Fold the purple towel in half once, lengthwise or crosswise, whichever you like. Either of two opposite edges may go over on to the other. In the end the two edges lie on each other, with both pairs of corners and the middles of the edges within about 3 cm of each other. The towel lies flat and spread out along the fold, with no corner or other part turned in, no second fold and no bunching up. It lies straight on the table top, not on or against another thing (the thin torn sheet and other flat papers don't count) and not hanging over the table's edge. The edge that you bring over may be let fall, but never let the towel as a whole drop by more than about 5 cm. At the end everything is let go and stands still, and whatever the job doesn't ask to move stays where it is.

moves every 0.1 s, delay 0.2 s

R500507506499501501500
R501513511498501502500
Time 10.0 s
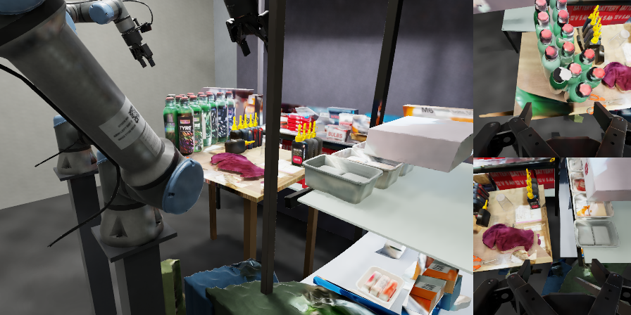C517 R515490462538586534565501424088 L398496601537588528566496425088

R502530525496502505491
R503541534495503507491
R503555544494504509482
R503560546494505509491
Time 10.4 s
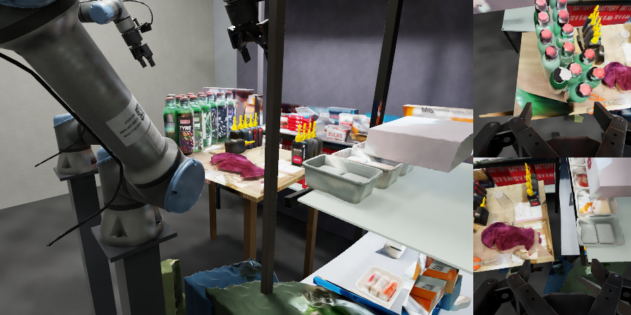C517 R515497467535589530563502423083 L398496601537588528566496425088

R503565547493505510483
R503566545493505510491
R503567542493504510484
R502569540493504510491
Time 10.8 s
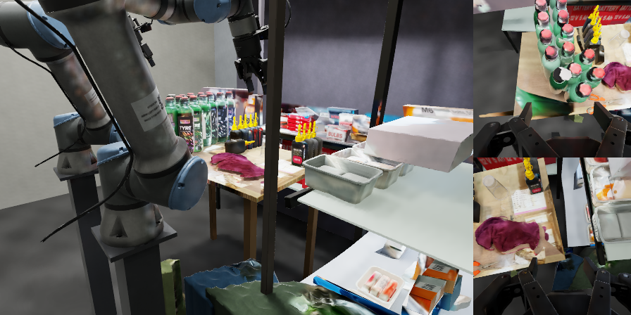C517 R517519484525594521558502419066 L398496601537588528566496425088

R501571536493504510489
R501572533492505510500
R501573528493505510500
R501574525493505510500
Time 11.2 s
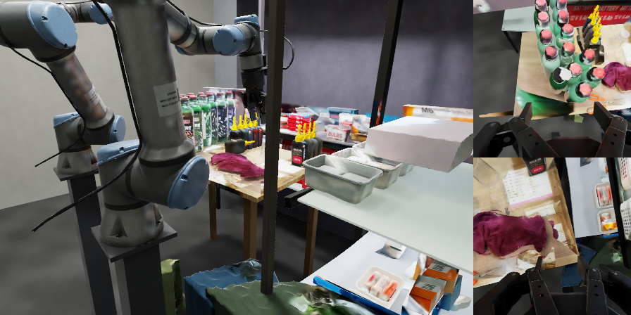C517 R517544498514598511554502416052 L398496601537588528566496425088

R501569518494504508500
R501564512494503507500
R501550507497502504500
R501543504
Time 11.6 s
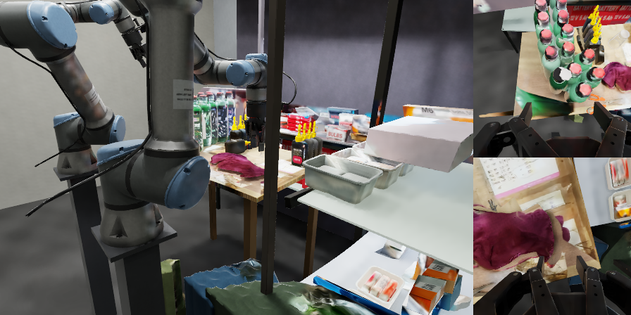C517 R518570506502600502549500413050 L398496601537588528566496425088

R500528502
R500521501
R500509500
R500504500
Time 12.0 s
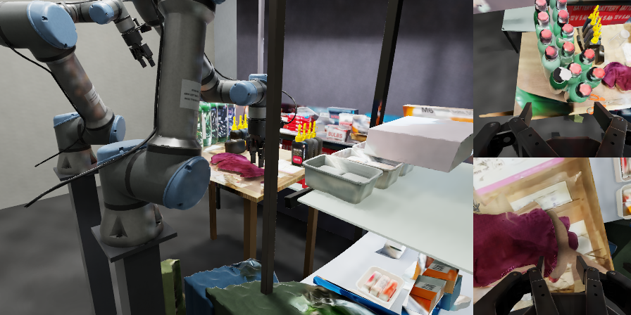C517 R518585508500600500548500412050 L398496601537588528566496425088

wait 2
R500504500
R501508500
R501515499
R501520499
